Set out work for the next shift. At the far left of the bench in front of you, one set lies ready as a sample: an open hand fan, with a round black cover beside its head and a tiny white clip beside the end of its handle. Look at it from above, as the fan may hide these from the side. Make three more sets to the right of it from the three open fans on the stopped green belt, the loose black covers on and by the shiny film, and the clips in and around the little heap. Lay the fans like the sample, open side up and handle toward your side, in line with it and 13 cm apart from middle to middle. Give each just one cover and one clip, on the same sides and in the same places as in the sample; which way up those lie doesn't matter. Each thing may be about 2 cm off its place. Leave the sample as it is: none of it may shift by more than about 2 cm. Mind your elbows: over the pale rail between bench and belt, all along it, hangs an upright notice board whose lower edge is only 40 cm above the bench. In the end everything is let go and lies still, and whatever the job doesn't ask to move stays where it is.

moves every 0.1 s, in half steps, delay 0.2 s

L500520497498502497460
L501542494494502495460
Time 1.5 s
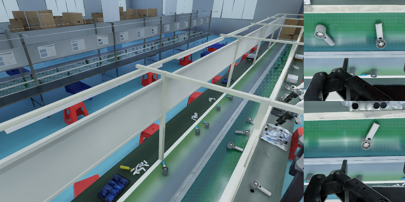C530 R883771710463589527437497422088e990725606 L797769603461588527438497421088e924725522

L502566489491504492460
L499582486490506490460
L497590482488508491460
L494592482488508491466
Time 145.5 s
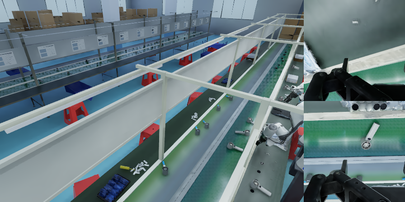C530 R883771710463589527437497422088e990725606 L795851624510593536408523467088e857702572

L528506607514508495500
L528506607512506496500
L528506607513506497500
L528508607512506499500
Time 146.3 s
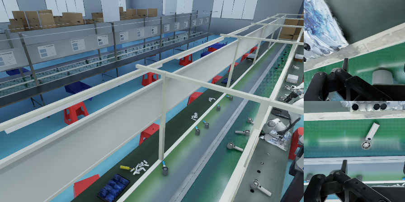C530 R883771710463589527437497422088e990725606 L805849651513587548407527476088e857703580

L523512606508504504500
L523514606506504505500
L521514607506504505500
L520514608506504505500
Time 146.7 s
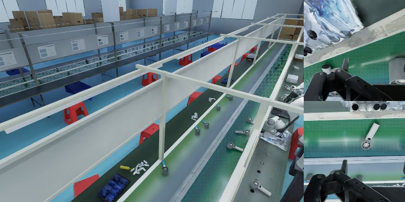C530 R883771710463589527437497422088e990725606 L810848665513584552406526480088e857705585

L518514609506504505500
L518514609506504505500
L519514611504504505500
L518514612504504505500
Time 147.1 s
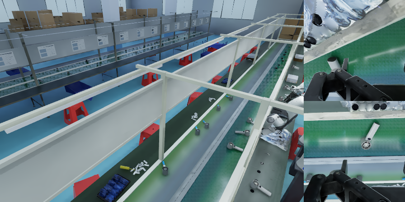C530 R883771710463589527437497422088e990725606 L814848678512583555404524484088e856707590

L516514613504504505500
L516516613504502505500
L516516613502500506500
L516516613501500504500
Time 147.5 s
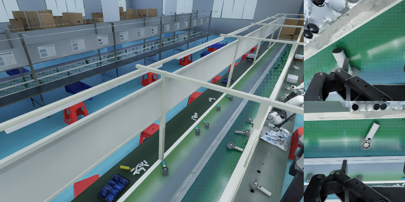C530 R883771710463589527437497422088e990725606 L817847692511581557403521488088e856710596

L516516616501500504500
L516516616
L513518616498500504500
L510518616496502505500
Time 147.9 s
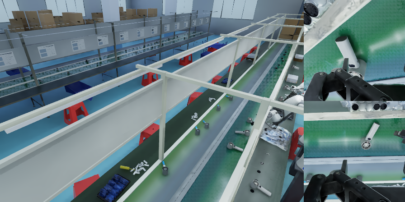C530 R883771710463589527437497422088e990725606 L820846706509581558402518491088e855714603

L509520614496502505500
L507520605496500505500
L503522586
L501522574496498505500
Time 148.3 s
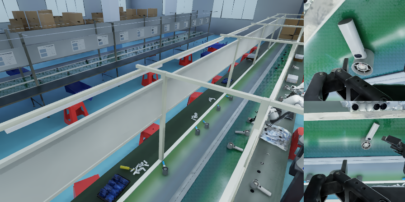C530 R883771710463589527437497422088e990725606 L823845720509581558401515494088e856719609

L500522566
L499520558497500502500
L500518553
L500520546497500502500
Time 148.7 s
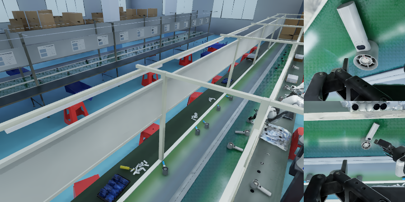C530 R883771710463589527437497422088e990725606 L824845729507581558401512495088e857723614

L502520536
L503520533
L504520532
L504518535
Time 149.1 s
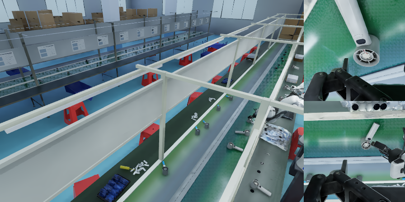C530 R883771710463589527437497422088e990725606 L823845733506581558401511495088e858725617

L504518535
L505520529
L505520524
L506520518
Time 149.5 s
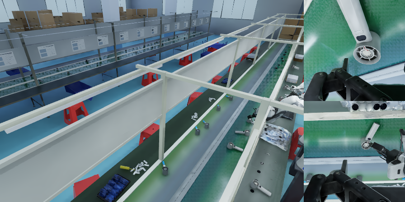C530 R883771710463589527437497422088e990725606 L823845736506581558401510495088e858726618

L505520516
L505520516
L505520514
L505518514
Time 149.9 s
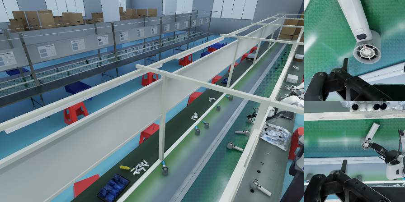C530 R883771710463589527437497422088e990725606 L823845737505581558401510495088e858727619

L506514511
L505506506
hold
hold
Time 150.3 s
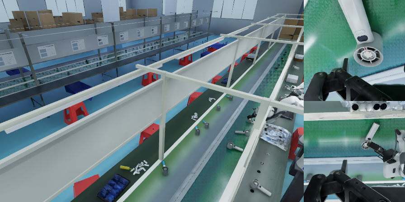C530 R883771710463589527437497422088e990725606 L824848738505582557401510494088e859729620

L500496497
L500496497
L502496496
L502496496
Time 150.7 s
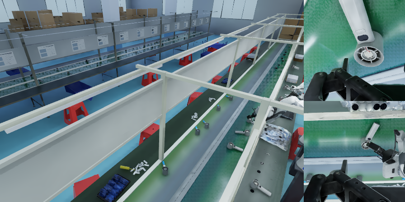C530 R883771710463589527437497422088e990725606 L824848739506582557401511494088e859729621

L502496496
L502496496
L502496496
L502496496
L502498496
L501498494
L501498494
L501500494
L501500494
L501500494
L501500494
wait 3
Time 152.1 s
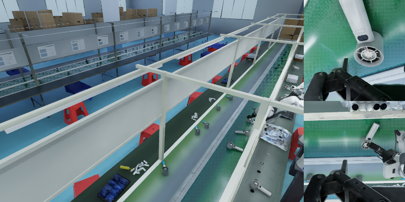C530 R883771710463589527437497422088e990725606 L824848739506582556401511494088e859729620

hold
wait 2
L501510512494498509500
L503520520489496516500
L505538534485492524500
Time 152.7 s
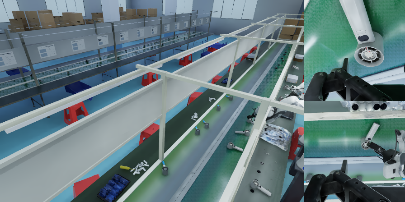C530 R883771710463589527437497422088e990725606 L824848738506582556401511494088e859729620

L506556548483490528500
L501564557489490526500
L493566566493492523500
L484548558499494518500
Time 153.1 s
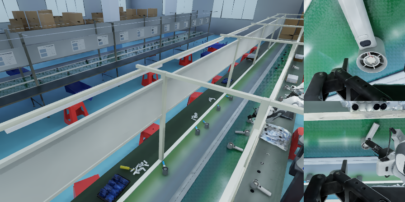C530 R883771710463589527437497422088e990725606 L826850739501587550400504493088e864730623

L477538553502494516500
L479528549504496512500
L483516543506496511500
L488510540504498509500
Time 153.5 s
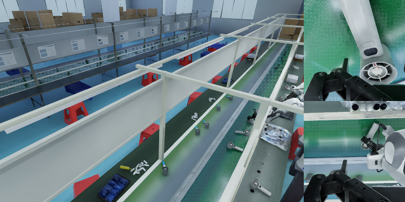C530 R883771710463589527437497422088e990725606 L826859743494589545400498491088e870738629

L491504534504498509500
L493502530504498509500
L495502529504498509460
L496502528506498508460
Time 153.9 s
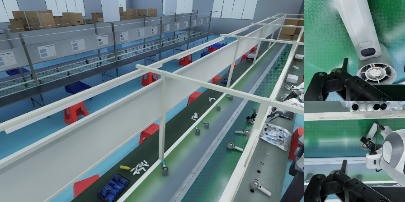C530 R883771710463589527437497422088e990725606 L825860744493589545401497490088e870741630

L497504525505498506460
L496506518504498505460
L494504509502498503460
L495500504501500502460
